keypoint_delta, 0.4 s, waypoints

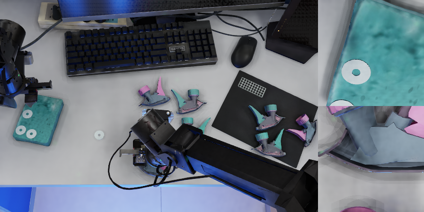R 33 835 273, -21 94 27, 98 19 9, 31. L -278 781 375, 0 100 -1, 99 1 12, 32. Camera 870, 6 90 44, 100 -7 0

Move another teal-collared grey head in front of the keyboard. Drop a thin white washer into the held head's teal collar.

R500510511487504473513510475 L500501500506499501497499500
